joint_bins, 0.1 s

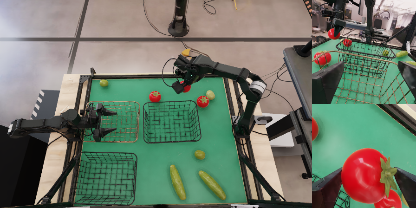R joints -36 106 87 -61 3 19, 232 -153 115, 14 11 -98, 58 -81 -1, 72. L joints 3 5 0 0 0 -9, 13 216 164, 5 -100 -7, -98 -6 17, 80. Camera -309 12 1033, 43 0 -90, -2 -100 -1

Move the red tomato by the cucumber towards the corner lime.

131 140 139 127 130 135 156 128 128 128 128 128 128 255
